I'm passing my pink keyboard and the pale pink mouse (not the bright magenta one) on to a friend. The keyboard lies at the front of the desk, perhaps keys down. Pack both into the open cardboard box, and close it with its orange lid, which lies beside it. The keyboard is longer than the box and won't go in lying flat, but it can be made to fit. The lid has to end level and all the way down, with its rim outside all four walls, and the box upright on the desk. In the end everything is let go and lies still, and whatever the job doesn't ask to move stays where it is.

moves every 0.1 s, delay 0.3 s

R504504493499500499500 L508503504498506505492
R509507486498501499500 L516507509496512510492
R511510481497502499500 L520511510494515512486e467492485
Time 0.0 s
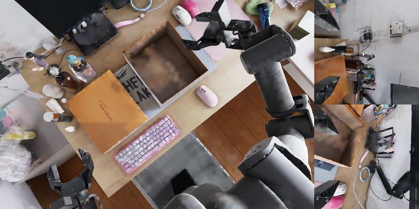C583 R527675349430558541550500586108e606651248 L414674228453525585587499549108e490651102

R511511481497501498500 L520511510494515512490e466492487
R511511482497501498500 L519511509495515512487
R512510482497501498500 L519510510495514511490
R512510481497502498500 L518509509495514512487
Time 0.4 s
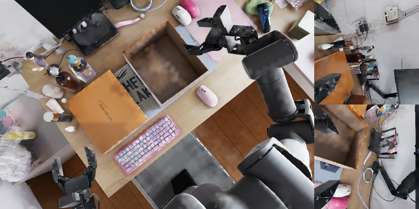C583 R530678344431560540551502586108e607651243 L420676232464524590593515533098e482649098

R512510481497502498500 L519507509496515512490
R511510481497501498500 L518509508496514512487
R512510482497501498500 L518508508496514513491
R512510482497501497500 L518508508496515513487
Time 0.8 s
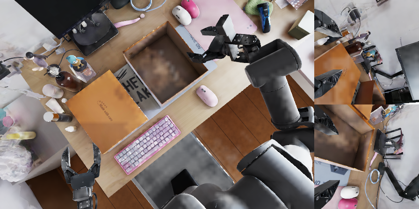C583 R535682336434564539553504585108e610651237 L429680236481526595593535509082e469647096

R512511481497502497500 L518508507496515513491
R511510481498502497495 L517508506496514512487
R512510481498502497495 L518507506496514512491
R512510482497501497495 L517507506497514513487
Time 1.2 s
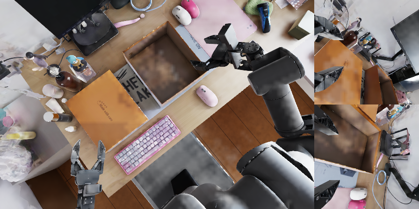C583 R539685330436567537554505584108e612651231 L435683239494529596586550490070e460645096

R512511482497501497500 L517507505497515513491
R512510482497502497500 L516508504496515513487
R512511481497502497500 L516506504497514513491
R512510482497502497500 L517506504498514513487
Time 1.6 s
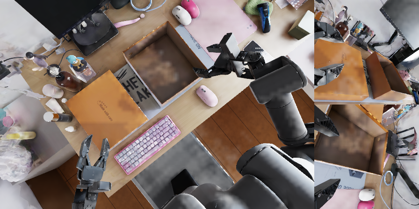C583 R543689322440571536556505583103e614650225 L443686241508534594571564470056e450644098

R512511482497502496500 L517507503497514513491
R512511483497502496500 L516507502497514513487
R512511482497502496500 L516505502498514513491
R512511482497502496500 L515506502497514513487
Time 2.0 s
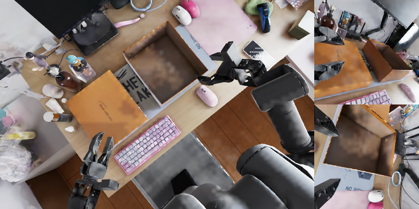C583 R547693315444575535558506581103e615649219 L450689242520542589550574454043e441643102

R511512482497502496500 L516506501497514513490
R512512482497503496500 L516505501498514514486
R511512481497503496500 L516505500498514514490
R511512482496503495500 L516504501499514513487
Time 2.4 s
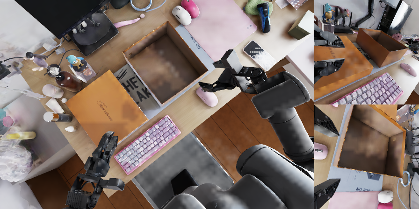C583 R552697308449579533561506579103e617647214 L456693242529551581524578443029e435642106

R510512481496503495500 L516504500499514513491
R509511482497503495500 L515505499498514514492
R510511481496503494500 L516504500499514514495
R509509482496503494500e503496498 L517503501499513514500
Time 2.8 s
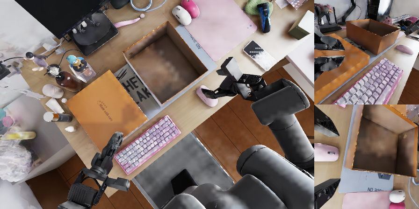C583 R557702301456584532565505576103e617646210 L463695242533560573496578438014e431643111

R508508484496503495500 L516504500499513514500
R509507485496503494495 L517503499500514514500
R507506486497503494495 L516504499499513514500
R504505488497503495500 L517503499499513514494
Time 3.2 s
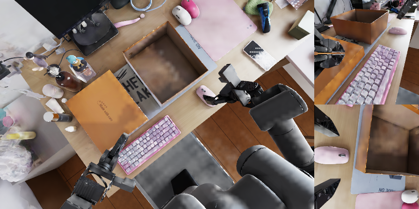C583 R561706294464589529569504573103e617645207 L469698241533569564467572439006e429646117

R504506488496504495500 L517503499500513514495
R503509490497504496500 L516504499500513514500
R508513492497504494500 L517505499500513514500
R507511498498503495500e513489517 L511509504501509509500
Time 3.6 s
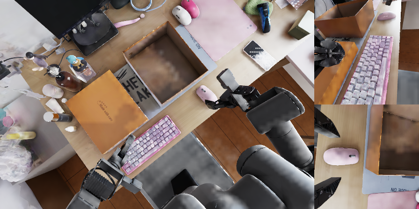C583 R563710287473593525573502569098e617645209 L475701239528578556439559448000e428650125

R504508503e510490511 L506512506501504504500
R503507502 L501514505
R501507499 L503511504500502501500
R500505500 L502509503
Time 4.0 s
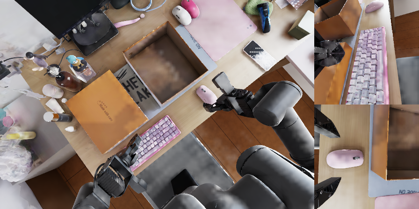C583 R565713286479595524575500566098e620643213 L480704240524581553426550456000e429653130

R500504500e509488508 L501507504500501501500
R500504500e512485510 L501507503500501501500
R504505499 L501506503500501501500
R501505498 L501507503500501501500
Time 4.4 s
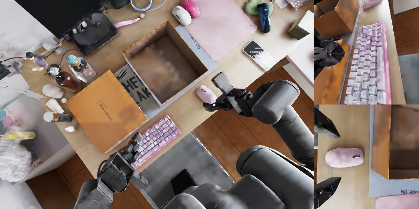C583 R564715286479595524575500566098e622641214 L480709241523582552424549457000e430655132

R500503500 L501504502
Re508489508 L501502501
Re508489508
R504502498
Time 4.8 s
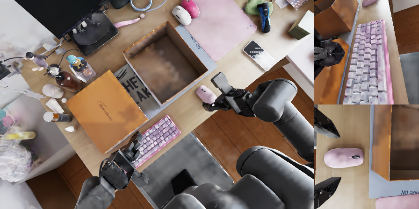C583 R565717286479595524575500566098e624638216 L480711242522582552423548458000e431655134

R501501498
hold
hold
hold
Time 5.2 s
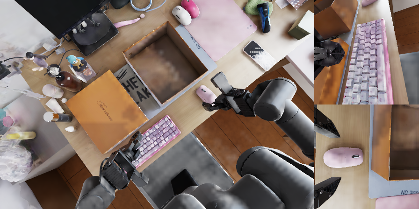C583 R565717287479595524575500566098e626635218 L480712243522582552423548458000e431656134

R498508502499499500500 L500510502
R496516505499498500500 L500520503
R494519508500497500500e503495518 L502523500
R493519507500497500500e503495518 L504521496
R498512503500498499460 L510513488
R499504500500499500460 L514506481
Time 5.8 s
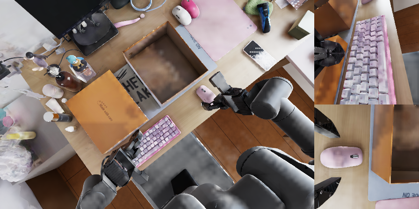C583 R563721288479595523574500567098e626635220 L480716244522582553422548459000e432656134

R499500501500500500460 L520503476
R500500500500500500460 L523504472
R500500502500500500472 L524505471497502499500
R500500501500500500476 L524505470497502499500
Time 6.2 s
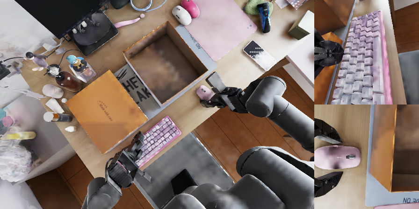C583 R562725289479595523573500569068e627634224 L482720241521582554422547458000e434657131

R501487500500500500476 L521505475498501499500
R501475500500500500476e506490500 L516504480
R502469502e507487501 L504500493498501498500
R504469502 L496497502497501498500
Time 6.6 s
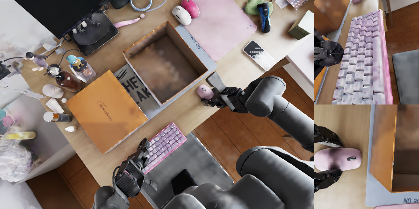C583 R562723288479595521573501569057e627633225 L489720232521582554422547459000e436656125

R504469502 L488484501496500496500
R503468503e508483503 L483471498496499494500
R502468503e511477506 L479467496496499495500
R505470501 L479467495496499495500
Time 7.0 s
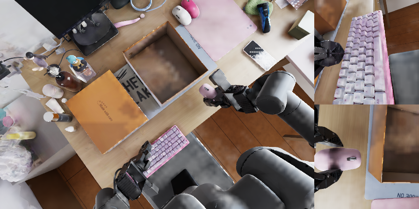C583 R563713288479595521573501569057e629630225 L490719231524583550423548458000e435655124

R504470501 L480466494496500494500
R503469502e510472506 L480466494496499494500
R503481503e508476504 L486480498
R505495501 L493494501
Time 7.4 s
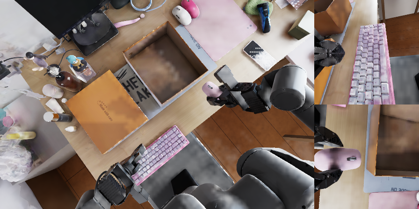C583 R563700287478595521573501569057e632624227 L484706228532583545429553453000e428649124

hold
hold
hold
R489495510500498502490 L486497506503500501500
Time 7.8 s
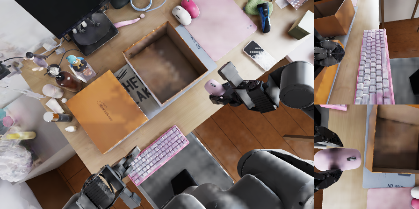C583 R564694288479595522573500568057e634618229 L480699227535583543431554452000e423645124

R478490519500495503490 L474495511505500502500
R473488524501494503490 L466496513505499502500
R473489524501494503490e495482540 L467496512505499501500
R474489524500493502490e493480540 L466496511505498502500
R478490524500493501490 L467496511505498502500
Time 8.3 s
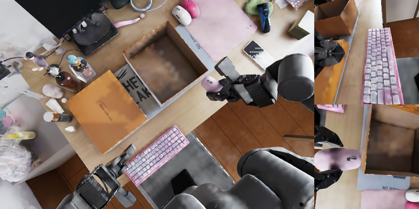C583 R559691292476595521570502572057e633616236 L474698230535581547431556454000e421642123

R476489525501493501490 L466496510504499502500
R475489527501492501490 L464497509504499502500
R474490526501492501490 L465496510504498501500
R475491527501492500490 L466496508504497501500
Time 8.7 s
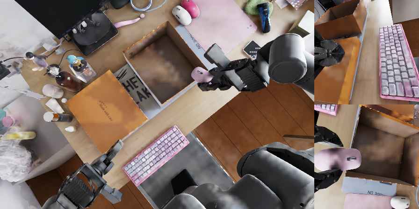C583 R548687301471594518562504578057e629610252 L461696234533578553430558457000e418637122

R475492527500492499490 L465495508505498501500
R476492528501492499490 L466496507504498502500
R476495527501492498490 L465495507504497502500
R475497526501492498490 L466494508505498501500
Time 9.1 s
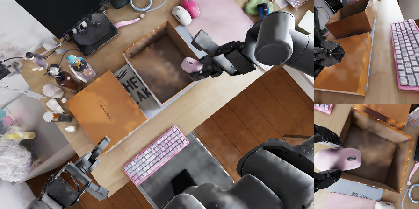C583 R538684311468594514552505585057e622603266 L448694238531575559431560460000e416633121

R475498527501492498490 L465495507504498501500
R477502525500492498490 L465494506504497501500
R477505526501492498490 L465493506505497501500
R478506525501493498490 L466493506504497501500
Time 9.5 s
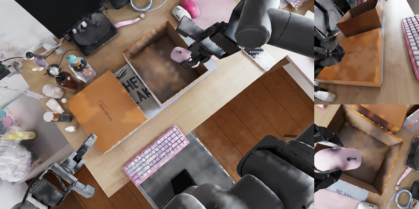C583 R527681322468594512542503591057e611594279 L434692241528571564431562462000e414630121

R478511523501493498490 L479496504
R478515523501493498490 L492499501
R481518521500493498490 L500501500
R488526514500496499490
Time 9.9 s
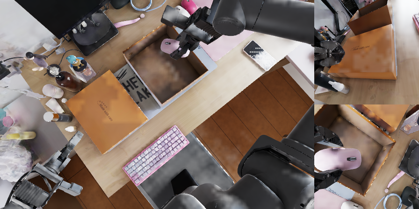C583 R517683332469595509531501595057e598588287 L422689243525567569432563463000e413629121

R495534507
R499538503500499498490
R499538502
R500538501
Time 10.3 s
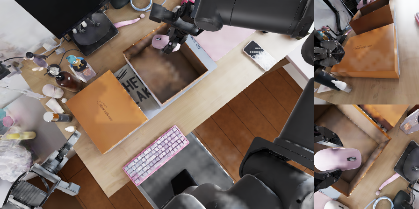C583 R509691339468595507524500597057e586587292 L421689244525567570432563463000e413629121

R503539500
R503538500
R502539499
R502532499
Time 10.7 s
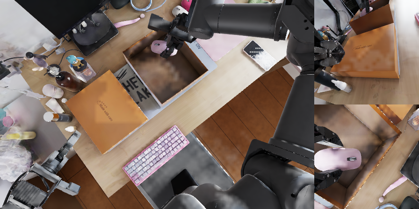C583 R508705340469595507523500597057e580593294 L420689244525567570432563463000e413629121

R503525499
R502521501
R502513500500500500524
R502505499500500500524
